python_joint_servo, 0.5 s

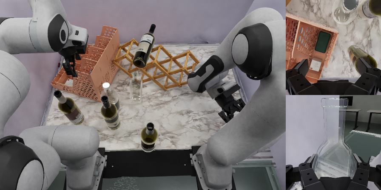R joints 21 8 -18 -155 -28 89 125, 129 -425 159, -83 -52 -21, -53 85 0, 60. L joints 1 -41 1 -152 0 112 46, 334 310 315, 1 0 -100, -100 0 -1, 85. Camera -165 40 935, 50 -2 -87, -2 -100 1
right.servo_j([0.371, 0.145, -0.322, -2.709, -0.482, 1.549, 2.178])
right.gripper.move(0.060)
left.servo_j([0.009, -0.709, 0.009, -2.658, 0.004, 1.956, 0.801])
left.gripper.move(0.085)

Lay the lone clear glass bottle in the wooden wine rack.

right.servo_j([0.372, -0.020, -0.320, -2.724, -0.505, 1.394, 2.153])
right.gripper.move(0.020)
